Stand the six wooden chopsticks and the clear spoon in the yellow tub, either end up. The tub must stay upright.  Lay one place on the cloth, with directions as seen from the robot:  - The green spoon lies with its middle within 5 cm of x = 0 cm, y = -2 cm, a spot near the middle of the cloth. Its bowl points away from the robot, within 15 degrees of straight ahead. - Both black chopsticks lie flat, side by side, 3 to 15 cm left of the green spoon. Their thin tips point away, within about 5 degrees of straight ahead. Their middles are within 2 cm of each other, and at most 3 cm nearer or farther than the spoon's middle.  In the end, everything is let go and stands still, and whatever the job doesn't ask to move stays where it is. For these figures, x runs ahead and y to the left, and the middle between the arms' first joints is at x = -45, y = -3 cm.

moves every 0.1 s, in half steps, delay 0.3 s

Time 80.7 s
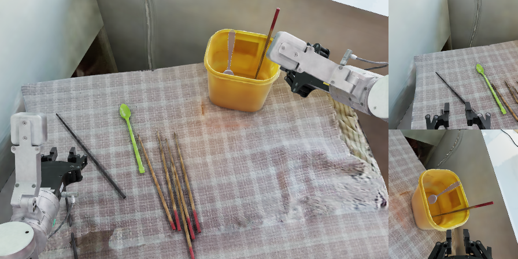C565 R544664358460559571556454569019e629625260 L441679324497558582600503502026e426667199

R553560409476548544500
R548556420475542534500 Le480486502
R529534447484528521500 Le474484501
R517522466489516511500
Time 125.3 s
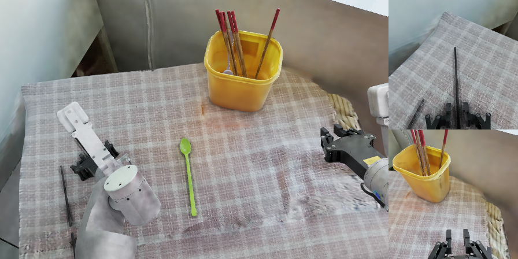C565 R560676334474557578596503529019e639628234 L443711337452567556576500565020e455674224

L500502500500500500479
L500502500500500500479
L500500500500500500489
hold
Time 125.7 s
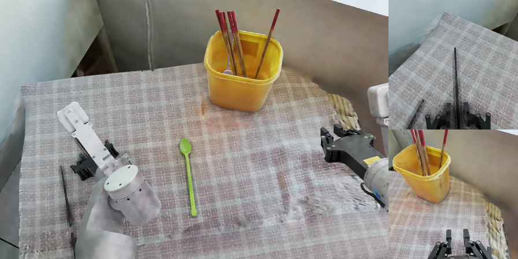C565 R560676334474557578596503529019e639628234 L443711337452567556576500565011e455674224

L502486500
L502470500
L535452489502514500496
L566442480502530498496
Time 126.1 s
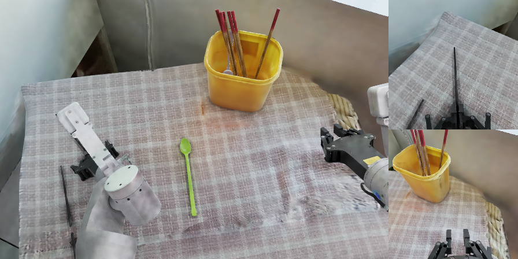C565 R560676334474557578596503529019e639628234 L442711336451567556576501565004e455675223

L604464462500544498496
L623482452502550500496
L626504448500552500496
L613514453500548500496
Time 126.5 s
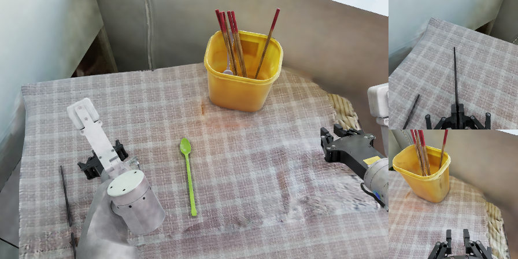C565 R560676334474557578596503529019e639628234 L452703334460567563584500554004e454675220

L576532467500534502496e477498470
L548546477500522502496e482498478
L521542486498510500496
L505532494
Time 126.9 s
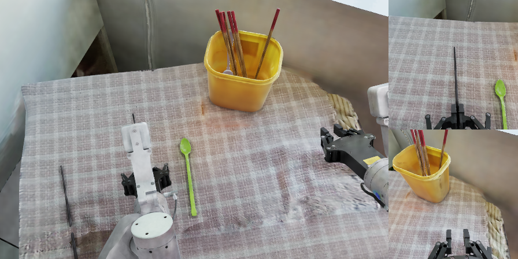C565 R560676334474557578596503529019e639628234 L477704325486566574598500519004e448675211

L498514500
L498504500
hold
hold
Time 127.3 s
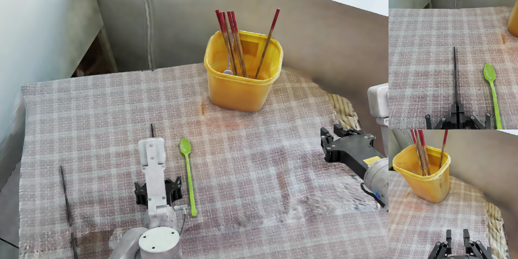C565 R560676334474557578596503529019e639628234 L480711323489567573599500515004e446675209

L500486500502500500517
L500474500502500500517
L481456486500498500514
L462444474500494498500
L432456457502492498500
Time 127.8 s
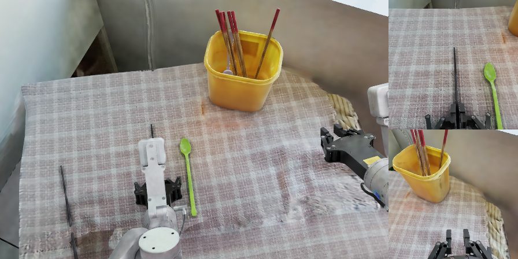C565 R560676334474557578596503529019e639628234 L480710323489567574599500515011e445675208

L411476441500492500500
L398492432498490502500
L400494434500490500500
L402498434500490500500
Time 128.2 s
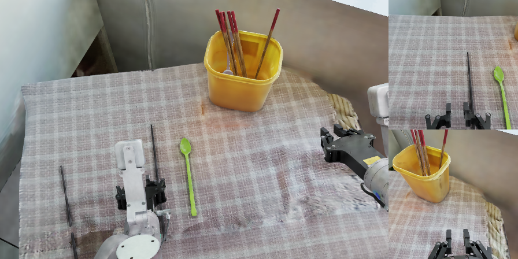C565 R560676334474557578596503529019e639628234 L470701317486567573598500519020e441674201

L404502434500490502500
L421510444500492502500
L436514454
L463518470
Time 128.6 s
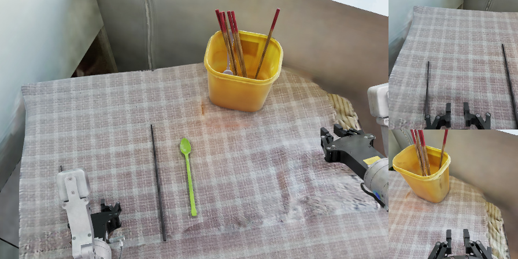C565 R560676334474557578596503529019e639628234 L450700304481566572597499525020e430666186

L481520486
L494514495
L496504498
hold
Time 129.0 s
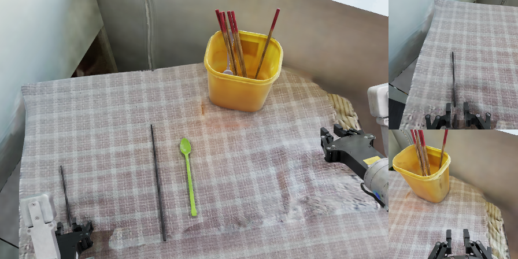C565 R560676334474557578596503529019e639628234 L440703297479566572596500528020e423659177

hold
L499510508500498500500
L496520518
L496526518500498498500
L496526516
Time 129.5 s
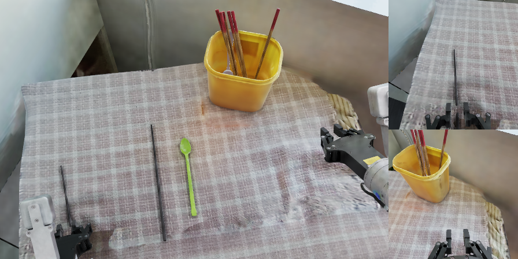C565 R560676334474557578596503529019e639628234 L439705297479567571596501528020e423659177

L499520508
L502514504
L502506502
hold
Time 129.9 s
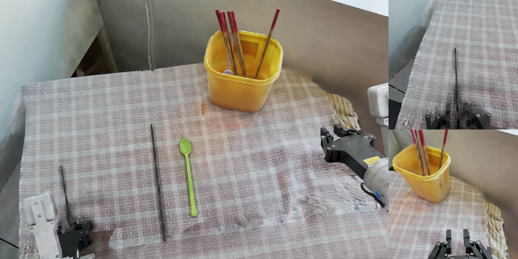C565 R560676334474557578596503529019e639628234 L438710299479567571596500529020e424660179

hold
hold
L502502500498498500479
L502502500498498500479
L502500500500500500489
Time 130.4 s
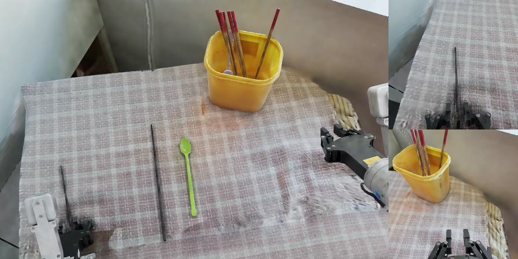C565 R560676334474557578596503529019e639628234 L438711299478567571596500529020e424660179

L502500500
L502488500
L500476502
L523456516502502500496
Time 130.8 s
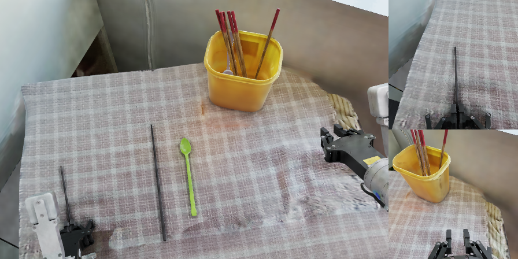C565 R560676334474557578596503529019e639628234 L438711299478567571596500530004e425661179

L545442530504506500496
L584450550506510499496
L601466562506510499496
L612480569506512499496
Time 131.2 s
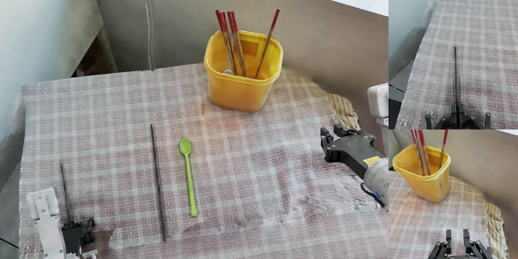C565 R560676334474557578596503529019e639628234 L440706301478567571596501529004e426663182

L610486569506512501496
L603498562506512501496
L595508557506510499496
L564526540504506498496
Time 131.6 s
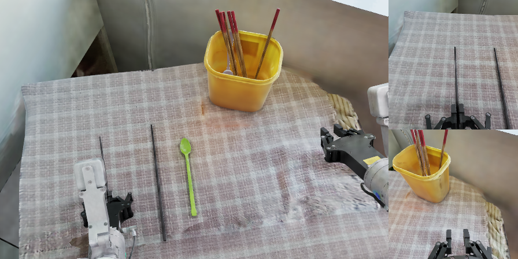C565 R560676334474557578596503529019e639628234 L460701312483565574598501522004e435671194

L540540524
L515536510
L506524503
L500510502
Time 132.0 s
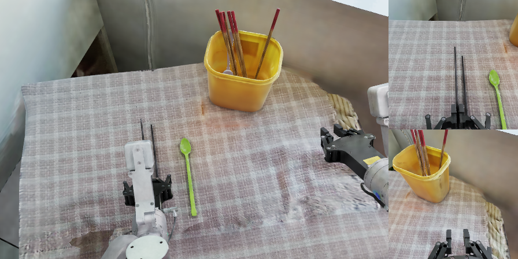C565 R560676334474557578596503529019e639628234 L476705322488562577599499516004e442674205

hold
hold
hold
hold
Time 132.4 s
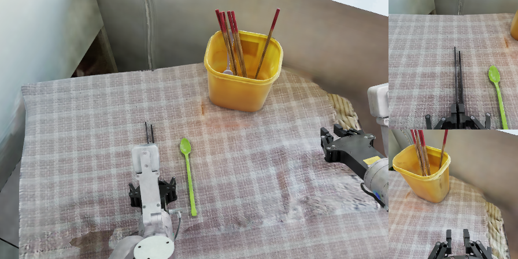C565 R560676334474557578596503529019e639628234 L477709323488563577599500516004e443675206

hold
L500490502500502500514
L500482500500502500512
L498460500502500500509
L496446500
L485430489504500498500
L470420477506500499500
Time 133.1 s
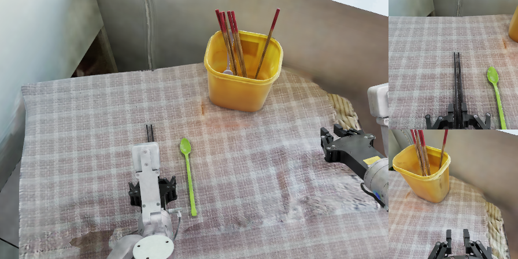C565 R560676334474557578596503529019e639628234 L477706322488562577599501515014e442674206

L455440464506500501500
L450462457506500501500
L461482464
L474490475
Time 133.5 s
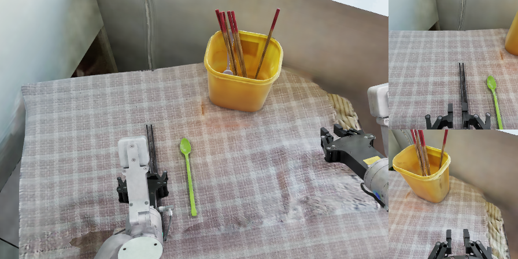C565 R560676334474557578596503529019e639628234 L472692319488559580599500515014e440673203

L489496489
L496500496
hold
hold
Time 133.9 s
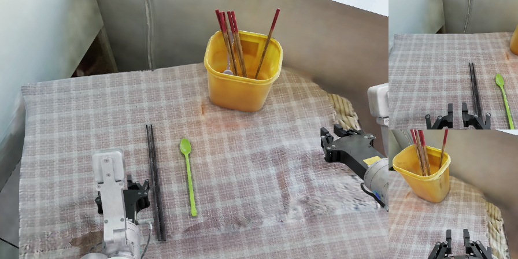C565 R560676334474557578596503529019e639628234 L466689314488558580599500515014e435671197

hold
hold
hold
hold
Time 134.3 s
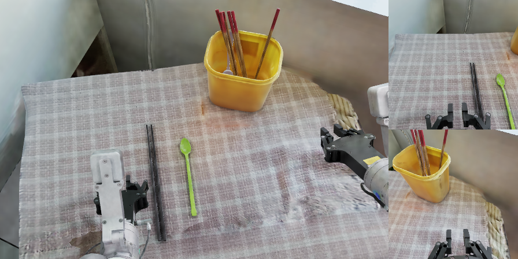C565 R560676334474557578596503529019e639628234 L466689314488558580599500515014e434671196

hold
hold
hold
hold
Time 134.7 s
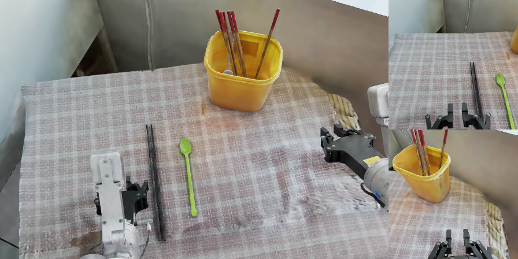C565 R560676334474557578596503529019e639628234 L466689314488558580599500515014e434671196

hold
hold
hold
hold
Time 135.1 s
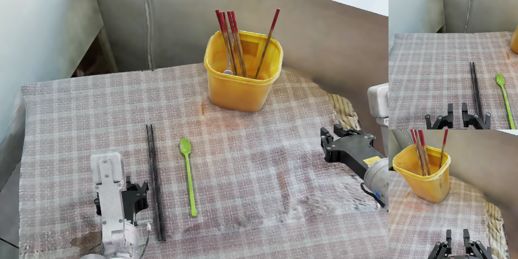C565 R560676334474557578596503529019e639628234 L466689314488558580599500515014e434671196

done
